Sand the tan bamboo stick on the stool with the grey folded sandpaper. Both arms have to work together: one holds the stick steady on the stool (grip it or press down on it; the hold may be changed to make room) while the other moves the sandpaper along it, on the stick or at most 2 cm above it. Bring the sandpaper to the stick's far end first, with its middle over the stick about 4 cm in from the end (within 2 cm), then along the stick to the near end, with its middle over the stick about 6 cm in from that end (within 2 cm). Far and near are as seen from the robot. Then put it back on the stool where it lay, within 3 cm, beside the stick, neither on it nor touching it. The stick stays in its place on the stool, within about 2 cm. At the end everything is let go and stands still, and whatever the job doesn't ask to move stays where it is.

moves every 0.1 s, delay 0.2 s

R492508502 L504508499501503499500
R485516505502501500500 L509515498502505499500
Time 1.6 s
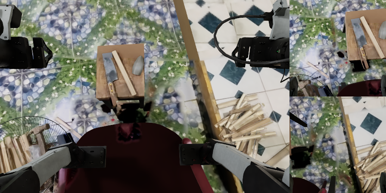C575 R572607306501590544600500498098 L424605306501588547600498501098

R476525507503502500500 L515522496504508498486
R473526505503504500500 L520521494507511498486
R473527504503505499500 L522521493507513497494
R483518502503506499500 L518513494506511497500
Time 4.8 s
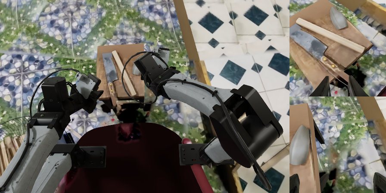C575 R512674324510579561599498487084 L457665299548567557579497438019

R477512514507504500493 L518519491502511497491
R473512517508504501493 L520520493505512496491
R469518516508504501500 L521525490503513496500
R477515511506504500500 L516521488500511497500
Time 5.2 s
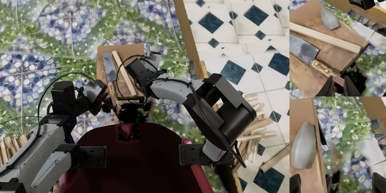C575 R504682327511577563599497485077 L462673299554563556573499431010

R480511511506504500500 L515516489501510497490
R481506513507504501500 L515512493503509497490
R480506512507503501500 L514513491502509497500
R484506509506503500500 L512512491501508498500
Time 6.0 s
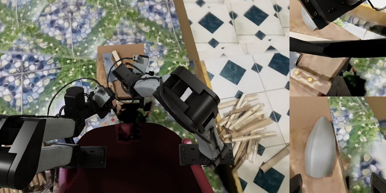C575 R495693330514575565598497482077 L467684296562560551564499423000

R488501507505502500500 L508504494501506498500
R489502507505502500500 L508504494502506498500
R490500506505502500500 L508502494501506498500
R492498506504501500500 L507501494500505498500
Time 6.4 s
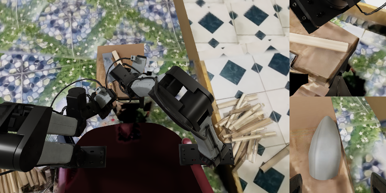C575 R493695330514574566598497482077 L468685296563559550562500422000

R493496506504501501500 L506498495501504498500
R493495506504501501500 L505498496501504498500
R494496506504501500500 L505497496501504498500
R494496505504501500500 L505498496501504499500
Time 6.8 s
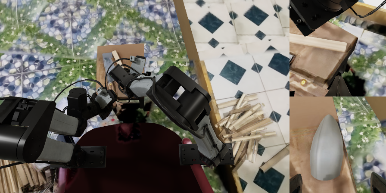C575 R493695331514574566598497481077 L469686295564559549562500421000

R494496505504501500500 L505498497501504499500
R494496505504501500500 L505498497501503499500
R494496505504501500500 L505497497501503499500
R494496505504501500500 L504498497501503499500
R495497504503501500500 L503498497501503498500
R498498503 L503498497501503498500
R499499502 L504498497501503499500
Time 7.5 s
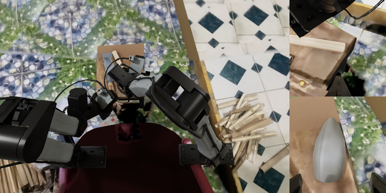C575 R491695331515572568598498481077 L469686295564559549561500421000

L504497497501503499500
L503497498501503499500
L503497498501502499500
L503496499502503498500
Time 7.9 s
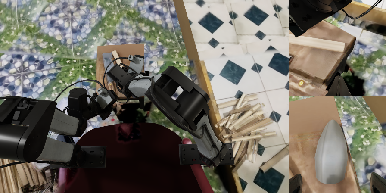C575 R491694332515572568598498481077 L469687295564560548561499420000

L503496499502502498500
L504496499502503498500
L504497498501503499500
L504497498501503499500
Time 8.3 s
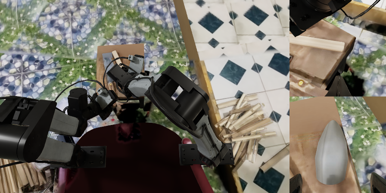C575 R491694332515571568598498480077 L469686295564559548561499420000

L503497498501502499500
L503496499502502498500
L503496499502502498500
L503496499501502499500
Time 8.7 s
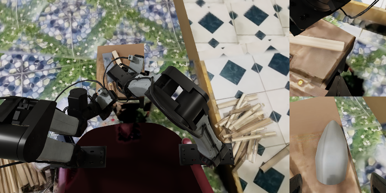C575 R491694332515571568598498480077 L469686295564560548561499420000

L503498498
L503497499501502499500
L503495500502502498500
L503495500502502498500
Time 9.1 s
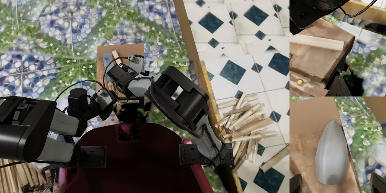C575 R491694332515571568598498480077 L469687294564560548561498420000

R501503504 L503495500502502498500
R501507508 L504495500502503498500
R503512516500499500500 L504495500502503498500
R504515522500498500500 L504496500502502499500
R506512519 L503496500502502499500
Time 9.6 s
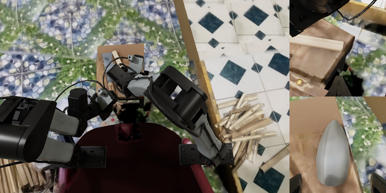C575 R490696333514571569598499481077 L470687294565560547560498420000

R507512518498498499500 L502496501502502499500
R505511517498497500500 L502496500
R503511517498497501500 L503496500502502499500
R504510512497497500500 L503496500502502499500
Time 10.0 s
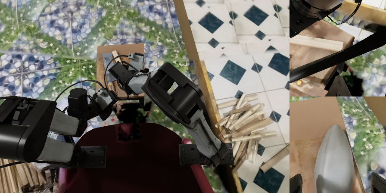C575 R490700339514570570598499481077 L470687294565560548560498420000

R503510509498497500500 L502496500502502499500
R502509507498498501500 L502496501
R503510507 L503496500502502499500
R504508506 L503496500502502499500
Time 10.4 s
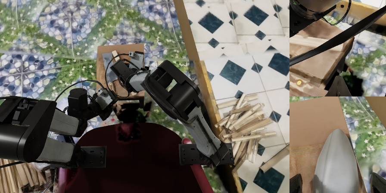C575 R491703341514570570598498483077 L470687294565560548560498420000

R504508505 L503496500
R503508504 L502496501
R503509504 L502496501
R503508503498499501495 L502496500
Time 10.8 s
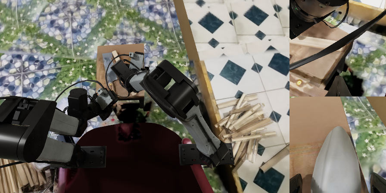C575 R491705342514570570598498483077 L470687294565560548560498420000

R504508502498499500495 L503496500502502499500
R505508501497499500494 L502496500
R506508501497499500494 L502496501
R506507500497499500494 L502496501502502499500
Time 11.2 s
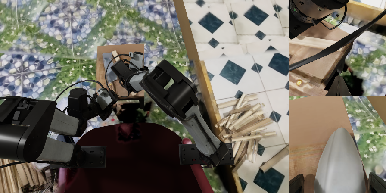C575 R490705342513570570598499483072 L470687294565560548560498420000

R506508500497499500494 L503496500502502499500
R506507500497499500494 L503496500502502499500
R506508500497499499494 L503496500502502499500
R506507500497499499494 L502496500
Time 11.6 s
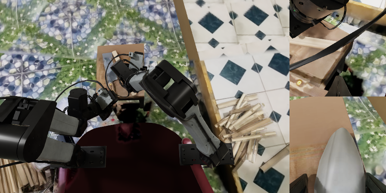C575 R490705342513570571598499483062 L470687294565560548560498420000

R506507500497499500494 L502496500
R506507500497499500494 L502496500
R506507500497499499494 L502496500
R507507500497499499494 L502496500
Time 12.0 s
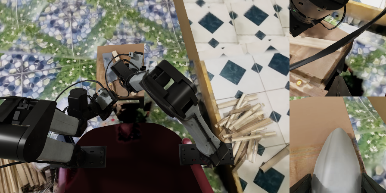C575 R490705343513570571598499483053 L470687294565559547560498420000

R507507500497499499494 L502496500
R506507500497499499495 L502496500
R506507500497499499495 L502496500
R506507500497499500507 L502497500
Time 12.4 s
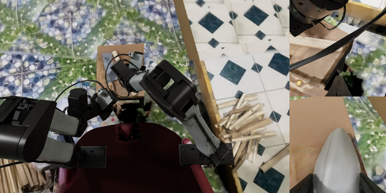C575 R490705343513570571598499483051 L470686294565559547560498420000

R507507500497499500500 L502498500
R507507500497499499500
R507507500497499499500
R507507500497499499500
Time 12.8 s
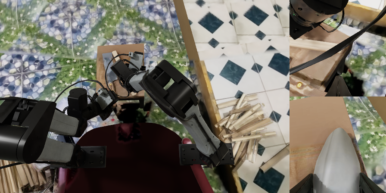C575 R490705343513570571598499483051 L470686294566558548559499419000

R507507500497499499500
R506507500497499499500
R506507500497499500500
R506507499497499500500
R505507498497499500500
R505507498497499499500
R505507498497499499500
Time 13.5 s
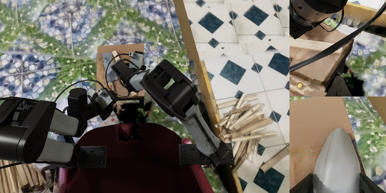C575 R490705343513570571599499483051 L470686294566558548559499419000

R501493500498497501500
R498478503499496502500
R497476503500496502500
R493462505500494502500
R490450506501493503500
R489449507503494504500
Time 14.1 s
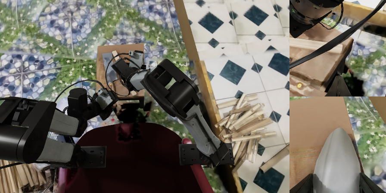C575 R490704343512572569599497486051 L470686294566558548559499419000

R486452510504489505500
R487460509504484504500
R487471507503479503500
R488477505502476502500
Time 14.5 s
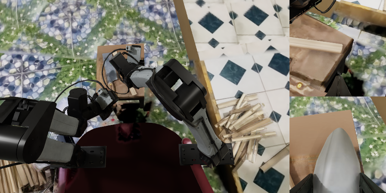C575 R486693345503570571600500495051 L470686294566558548559499419000

R486482503501473501500
R485483502501472500500
R483481502502471501500 L503502502500496500500
R482480502503471502500 L507504505500492500500
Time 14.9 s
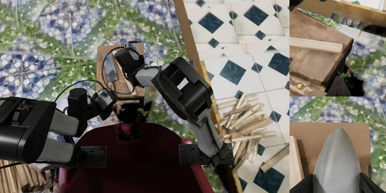C575 R484692348487570571598501518051 L470686294566558548559499419000

R483487500501471502500 L510514507496483500500
R484495497500471501500 L509522508493475501500
R483494498500470501500 L506527511490468502500
R482493498501470502500 L502527516490464502500
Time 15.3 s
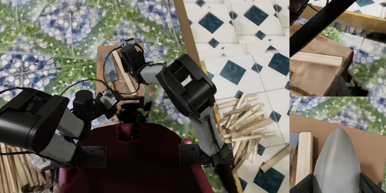C575 R480692349471569566592501539051 L477684296567552553560504420000

R480492500501470503500 L501522523494461502500
R478491502502470503500 L502517530498460501500
R477492501502470503500 L500515535500466501500
R478491501502470504500 L496517538501472501500
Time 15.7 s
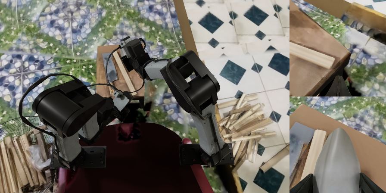C575 R477692350454570555577501564051 L485691297551558563578499438000

R479491500502470504500 L495517536501480501500
R479490500502470505500 L496519531501487502500
R479489500503469505500 L495518520500492502500
R479488500503469506500 L492518512500493502500
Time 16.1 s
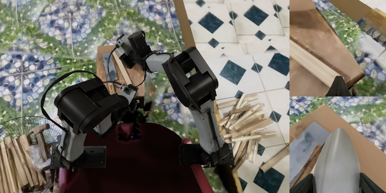C575 R472692351441570540558502581051 L488696307539558572588499453000

R480492501504472506500 L491516506501494502500
R480495501504475506500 L491517504501494502500
R483500499503482506500 L491516502500495502500
R487502498502488505500 L492513502500495502500
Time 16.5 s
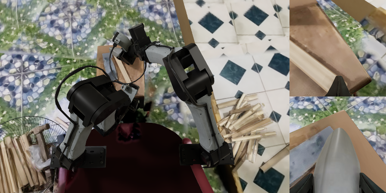C575 R468692353432569525536502593051 L488700307538558572589499455000

R491501498501492505500 L492512502500495502500
R492499500501495504500 L492513501499495503500
R492498500500496504500 L491514499499495504500
R491499501500497504500 L491515498498495504500
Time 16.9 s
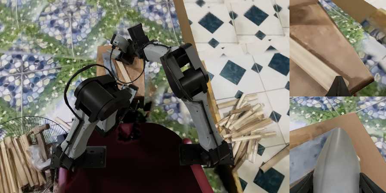C575 R466696353429568520528502596051 L487701308538556574589498455000

R491500501500497504500 L491516497498496504500
R492498499500497504500 L491516497497496504500
R492494499500497504500 L491516497497497504500
R492491499501497504500 L491516497496497504500
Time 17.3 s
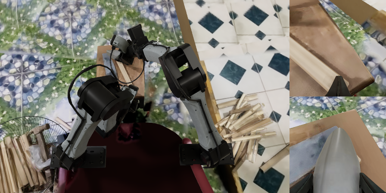C575 R465698353429568520528502596051 L488701308537555575590499456000

R492490499501497504500 L491516497496497504500
R493491498501497504500 L491516497496497504500
R493491498500497504500 L491516497496497504500
R494492498500497504500 L491516497496497504500
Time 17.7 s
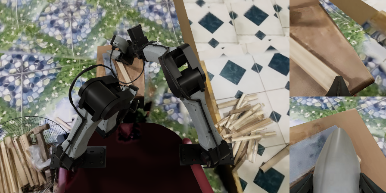C575 R465699354429568520528502596051 L488701308537554575590498456000

R494492498500497504500 L491516497496497504500
R493492497500497504500 L491516497496497504500
R493492497500497504500 L491516497496497504500
R493492497500497504500 L491516497496497504500
R494492497500497504500 L491516497496497504500
R493492497500497504500 L491516497496497504500
R495493497500497503500 L491516497496497504500
R495494498500498502500 L491516497496497504500
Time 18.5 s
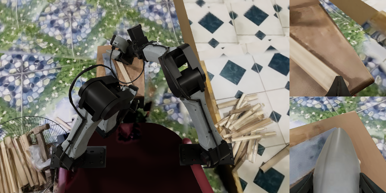C575 R465698354428566520528501596051 L488701308537554575590498456000

R496494498500498502500 L491516497496497504500
R496494499 L491516497496497505500
R496494499 L491516497496497505500
R496494499 L491516497496497504500
R496494499 L491516497496497504500
R496494499 L491516497496497505500
R497494499 L491516497496497505500
R498495499 L491516497496497504500
R498496500 L491516497496497504500
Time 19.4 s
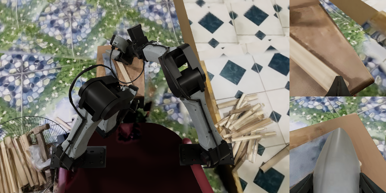C575 R464697354427566519527502596051 L488701308537554575590498457000

R499497500 L491516497496497505500
R499497500 L491516497496497505500
R499497500 L491516497496497505500
R499497500 L491516497496497505500
R500496499502498502500 L491516497496497504500
R500494498503497502500 L491515497496497504500
R504496489503495502500 L491516497496497505500
R509499480501493501500 L491516497496497505500
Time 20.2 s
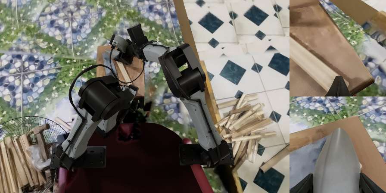C575 R463697354426565519525501597051 L488701308537554575590498457000

R514499471500491500500 L491516497496497504500
R515489472502490501500 L491515497496497504500
R516483473503489501500 L491515497496497504500
R516484473503489502500 L491515497497497505500
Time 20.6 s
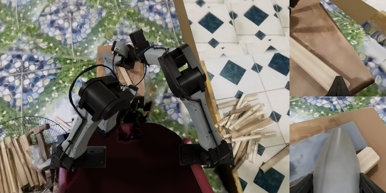C575 R466701346425565511517502599051 L487701308537554575590498457000

R517484473503489502500 L491515497496497505500
R517484472503489502500 L491516497496497505500
R516485472503488502500 L491515497496497504500
R516485472503488502500 L491515497496497504500
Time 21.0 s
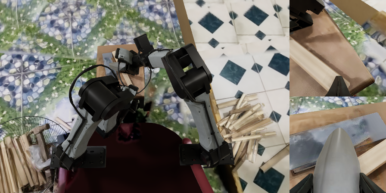C575 R471701337424565503506502600051 L488701308537554575590498457000

R516485472503489502500 L491516497496497504500
R516486473503490502500 L491516497496497505500
R512486480503492502500 L491516497496498505500
R510486484503493502500 L491515497496498504500
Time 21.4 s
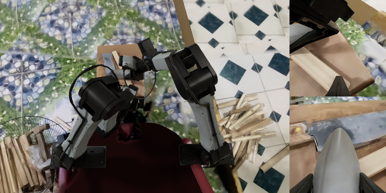C575 R475701327424565494495503600051 L488701308537554575590498457000

R510486485503494502500 L491516497496497504500
R510486486502495502500 L491516497496497505500
R509486488502495502500 L490516498496497505500
R507486491502497502500 L491516497496497505500
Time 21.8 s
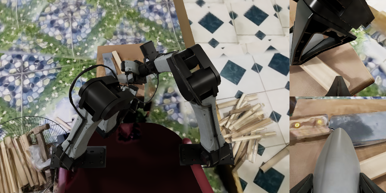C575 R477701323424565490489502599051 L488701308537554575590498457000

R507486491502497502500 L491516497496497505500
R507486491501497502500 L491515497496497504500
R507487491501497502500 L491516497496498504500
R507487492502498502500 L491516497496498505500
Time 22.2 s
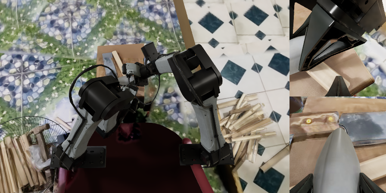C575 R479701320425565487484501599051 L488701308537554575590498457000

R506487494 L491516497496497505500
R505486496 L490516497496497505500
R504486498 L490515498496497505500
R504486498 L491516497496497504500
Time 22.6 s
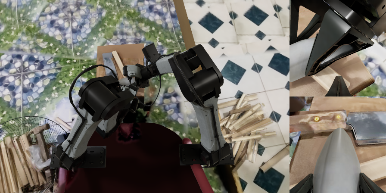C575 R480701318425565486482501598051 L488701308537554575590498457000

R504487499 L491516497496497504500
R504487499 L491516497496497504500
R503487499 L491516497496497505500
R503487499 L491516497496497505500
R503487499 L491516497496498504500
R503487499 L491516497496498504500
R503487499 L491516497496497505500
R502488500 L491516497496497505500
R502493500 L490516498496497505500
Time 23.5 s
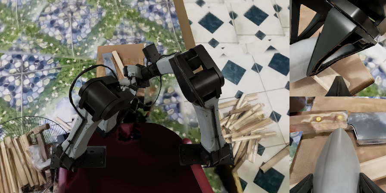C575 R480699318425564486482500598051 L488701308537554575590498457000

R501498498 L491516497496497504500
R502501498 L491516497496497504500
R501500498 L490516497496497505500
L491516497496497505500
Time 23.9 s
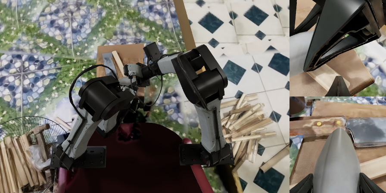C575 R480697318424564487482499598051 L488701308537554575590498457000

L491516497496498505500
R501497500499503500500 L491516497496498505500
R501495501499507500500 L491516497496497504500
R502490504498515499500 L493505500497497504500
R503487506497522498500 L495495503498497503500
R504490507495526497500 L495480505499498502500
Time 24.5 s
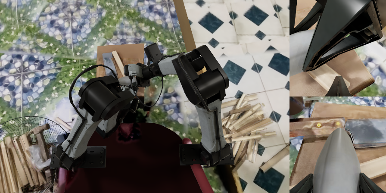C575 R480695319422562492487496599051 L487701308537554575590498457000

R505494508493528496500 L494467507
R505502508491528495500 L486460508503505499500
R504506507491527495500 L473464508503512500500
R502507506493522495500 L473479504501514502500
